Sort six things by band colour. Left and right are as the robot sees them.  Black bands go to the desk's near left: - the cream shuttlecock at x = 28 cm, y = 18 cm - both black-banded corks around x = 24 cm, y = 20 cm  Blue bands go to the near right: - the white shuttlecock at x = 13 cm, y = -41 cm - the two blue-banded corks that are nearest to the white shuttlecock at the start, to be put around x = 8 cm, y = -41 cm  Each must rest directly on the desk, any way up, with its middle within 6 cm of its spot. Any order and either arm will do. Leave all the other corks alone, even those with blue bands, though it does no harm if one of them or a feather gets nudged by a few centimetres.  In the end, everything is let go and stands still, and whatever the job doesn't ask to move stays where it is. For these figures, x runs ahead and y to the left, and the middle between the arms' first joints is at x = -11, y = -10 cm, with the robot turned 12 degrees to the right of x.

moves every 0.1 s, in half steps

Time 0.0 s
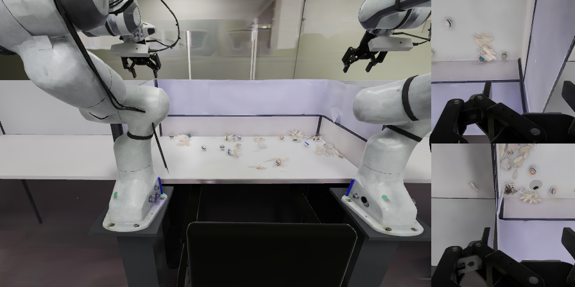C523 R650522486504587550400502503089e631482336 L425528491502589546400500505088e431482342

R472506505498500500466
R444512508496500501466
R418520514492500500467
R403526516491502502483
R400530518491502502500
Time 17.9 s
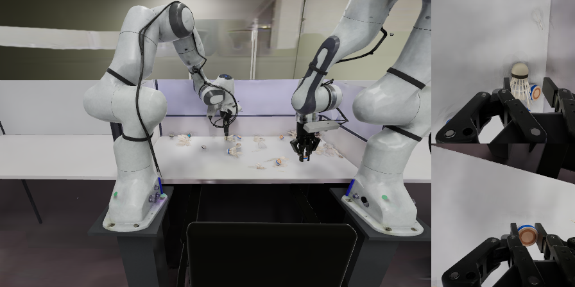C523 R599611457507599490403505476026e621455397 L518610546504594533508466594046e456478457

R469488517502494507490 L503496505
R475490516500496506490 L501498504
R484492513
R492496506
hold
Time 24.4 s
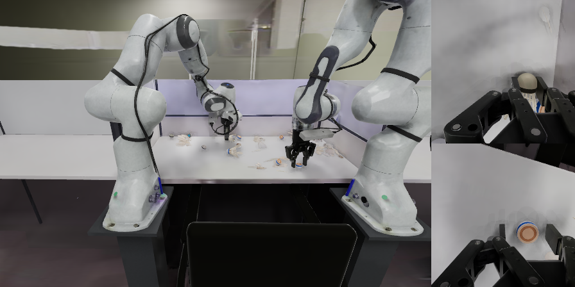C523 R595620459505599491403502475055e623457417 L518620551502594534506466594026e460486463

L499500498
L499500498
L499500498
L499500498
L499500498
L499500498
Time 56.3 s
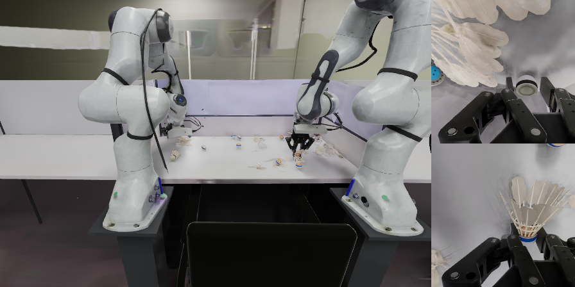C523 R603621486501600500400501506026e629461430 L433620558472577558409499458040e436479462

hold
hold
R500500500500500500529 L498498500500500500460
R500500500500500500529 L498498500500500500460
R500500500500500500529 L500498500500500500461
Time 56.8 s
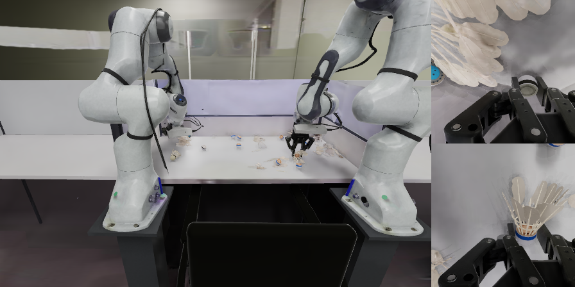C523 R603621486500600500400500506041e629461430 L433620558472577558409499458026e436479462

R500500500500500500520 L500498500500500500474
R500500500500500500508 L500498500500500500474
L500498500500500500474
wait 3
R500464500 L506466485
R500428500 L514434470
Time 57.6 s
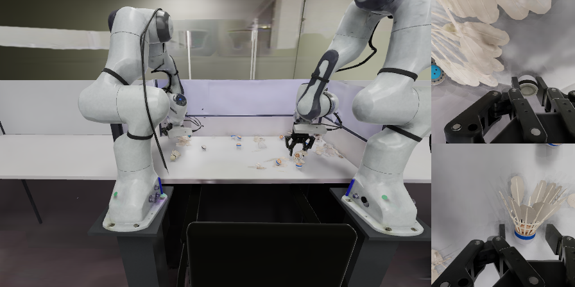C523 R602620487500600500400500507055e628461429 L433620558473577558409500458026e436478461

R484408506 L514422446497490495490
R476396512 L508418421494478490490
R464404518501494496500 L503428402490468489490
R452420519501494496500 L499440390488462489490
R441438522499494498500 L499454384488460491490
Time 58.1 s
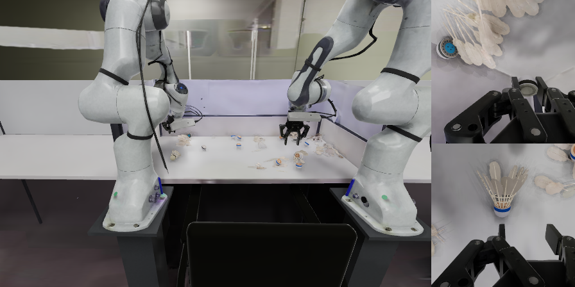C523 R595607492500600502400500506055e626457418 L436609548472581551417506445026e435469451

R430452521 L497464382488460491490
R423462526 L495470381487458493490
R419470527496498501500 L494474381489458495490
R418480531 L494476381488458497490
R417488532494498500500 L494476381488458497490
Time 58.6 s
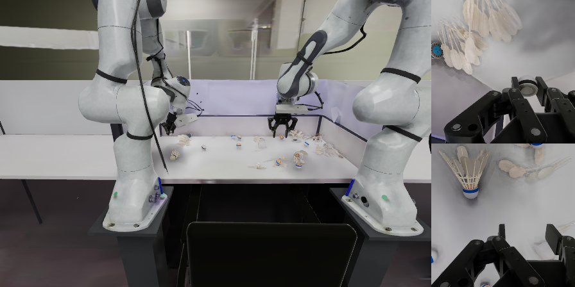C523 R582600498500600503400500504055e624457418 L436606533469586540433510427026e436463440

R415496534492498498500 L495480381488458499490
R414498536492498498500 L494480381490456499490
R412502537492498500500 L496484379489456501490
R412504537494498500500 L496486379490456499490
R412506537494498500500 L498488380492454500490
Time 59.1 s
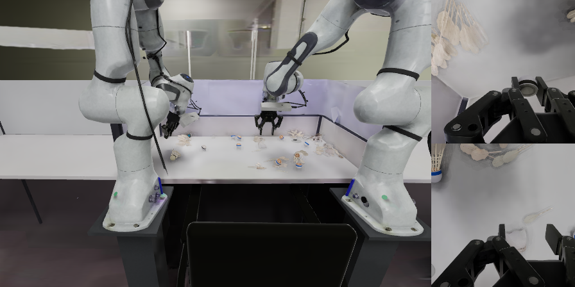C523 R567599505499600503400499503055e622461429 L436604516463589526454507412026e437459430

R414508538494498499500 L498490380494452500490
R416512538492498498500 L498494380493452502490
R417514541495498497500 L500496378493452504490
R417518541495498497500 L500498380493452504490
R417522541495498497500 L500500380495452505490
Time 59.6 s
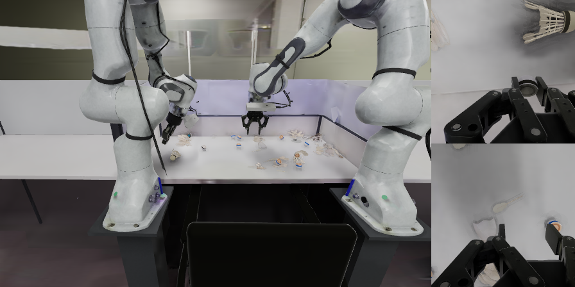C523 R550601513499600503400499502055e618468441 L437605497458590511483504402026e438456422

R441518528494498499500 L499498409495466505490
R448520526494498499500 L500500413495468505490
R457520524495498497500 L500500419495470505490
R459518523 L500502419497470505490
R467510514 L500500434497478505490
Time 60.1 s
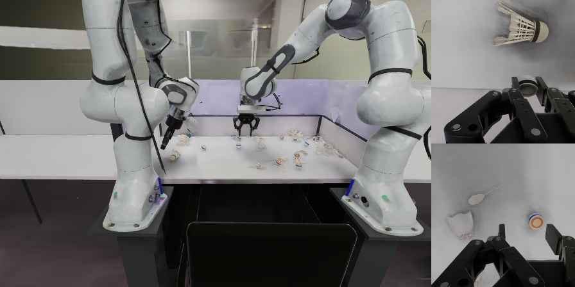C523 R540606518499600502400499501055e613475448 L437608487455589503500503400026e439456419

R470512511 L501500438497480505490
R478512507 L500498444495480505490
R480512505 L501498447495482503490
R483510504 L501498449495484503490
R483508504 L503500449495484503490
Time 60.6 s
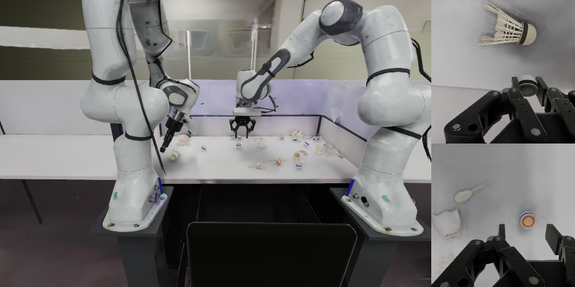C523 R536609520499600501400499501055e610479452 L437609482454589499509503400026e439456419

R484508504 L503500449495484505490
R484508504 L502500451495484505490
R487506503 L502500453495486505490
R490502499 L502498459495490503490
R494498499 L503498464495492503490
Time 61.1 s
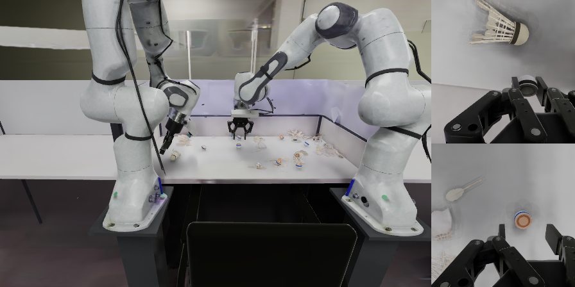C523 R534612521499600501400499501055e609482453 L437610479453588497514503401026e440456419

R497494497 L502496468495492503490
R499492496 L504496468495494503490
R499492498 L504496470495494503490
R497494497 L502496469495494503490
R499498496 L503496474495496503490
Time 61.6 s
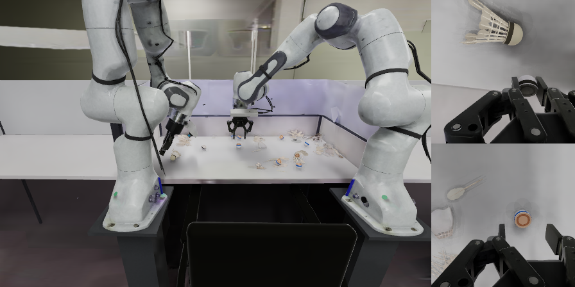C523 R534611521501600500400501501055e608482453 L437610476452588494516502401026e440456419

R499500496 L500494484
R499500496 L498494491
L496494499
L498494501
L498496501
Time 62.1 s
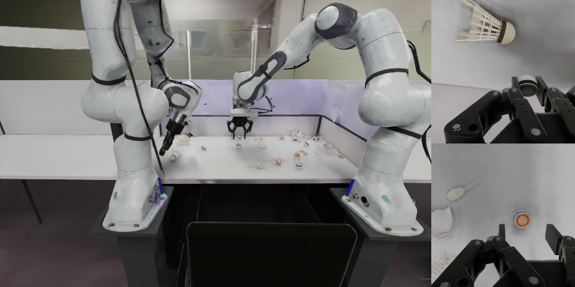C523 R534611521501600500400501501055e608482453 L437609475452587493517501401026e440456418

hold
hold
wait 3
R500506498 L500508502
R500512498 L500514502
R500518498 L500518502
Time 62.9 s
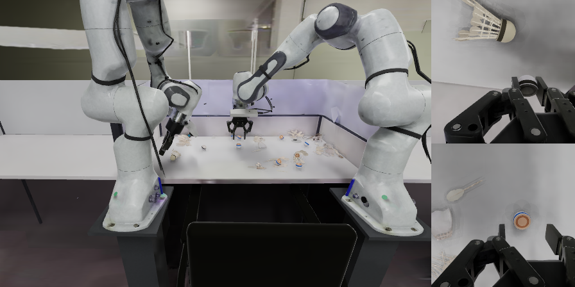C523 R534611521501600500400501501055e608482454 L437609475452587493517502401026e440456417

R500522498 L500524502
R500522502 L500528502
R499522504 L501534504
R498522508503498503500 L500538506
R496522509 L502540509
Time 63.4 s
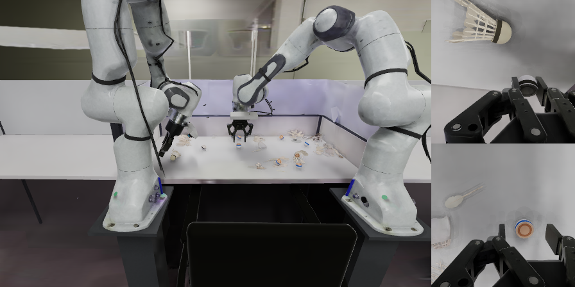C523 R534615519501600498400501501055e608484455 L437610473452587492517500401026e440456418

R497524512505498503500 L501540511
R497524514505498503500 L503540513
R498524514506498501500 L502540515
R498524514506498501500 L502540517
R498524514506498501500 L503540519
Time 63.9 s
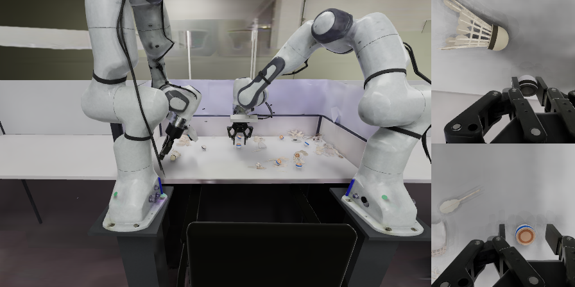C523 R534619518500600497400500501055e607486456 L437614472451587492517500401026e441457423

R496518515508498502500 L503536519
R496518517508498500500 L503536519
R496518517508498500500 L503536519
R496516517508498500500 L501534519
R496514517508498500500 L502532517
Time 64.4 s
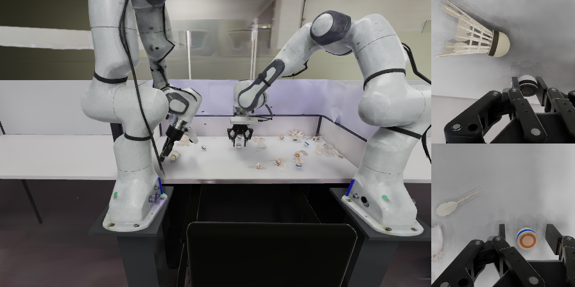C523 R534621518500600496400500501055e607487457 L437616473451587492517500401026e441458426

R496512517508498500500 L502530517
R496508517508498500500 L504526517
R496506517508498500500 L504524517
R496504517508498500500 L504522517
R496504517508498500500 L504522517
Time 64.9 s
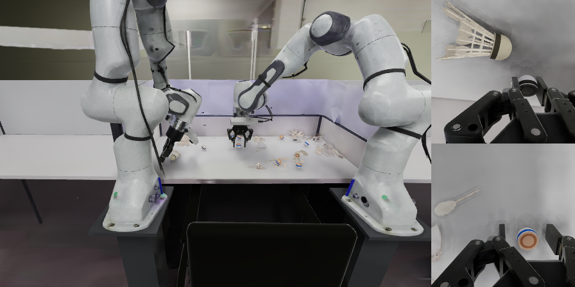C523 R534622519500600497400500501055e607487457 L437617473451587492517501401026e441458427

R497504514506498500500 L501522513
R496504509 L500518508
R497502505 L499512504
R497500503 L500504502
hold
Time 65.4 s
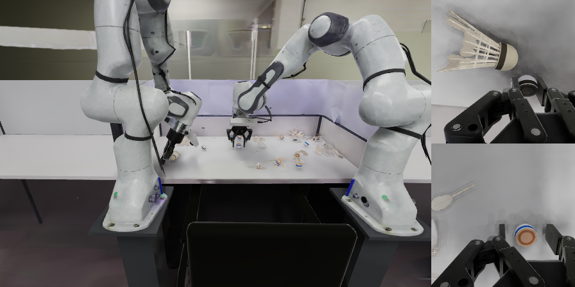C523 R533622520500600500400500500055e606488457 L437621475452587492517501401026e442460432

R500500500 L500500500
R500500500
hold
hold
R500500500500500500460 L500500498500500500528
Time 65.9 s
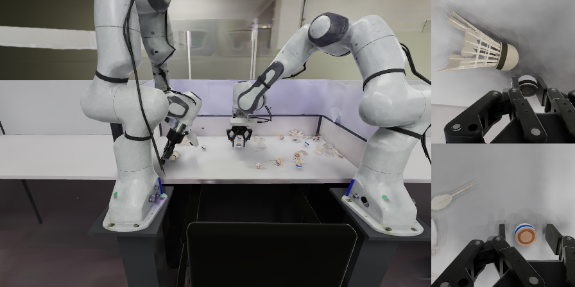C523 R533622520500600500400500500054e606488457 L437621475452587493517501401026e442460432

R500498500500500500460 L500500498500500500528
R500498500500500500460 L500500498500500500528
R500500500500500500463 L500498498500500500520
R500500498500500500474 L500498500500500500508
R500500498500500500474
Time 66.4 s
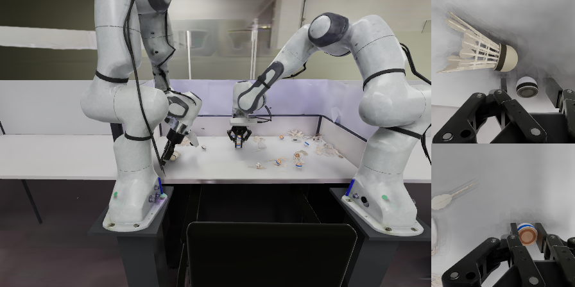C523 R533622520500600500400500500026e606487457 L437621475452587493517501401054e442460432

R500500498500500500474
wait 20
R500464498 L499462498
R500428500 L499426498
R518408486 L511418505499504498500
R540398471 L524420512499510496500
R565406449495500497490 L536438513500514494500
